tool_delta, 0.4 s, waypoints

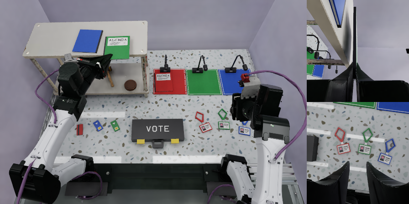R 307 720 374, -10 67 74, 99 -1 13, 29. L -183 594 542, 31 5 95, 1 -100 5, 5. Camera 964, -2 87 50, 100 2 0

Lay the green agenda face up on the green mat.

R500500500500500500501 L433552476489484493495
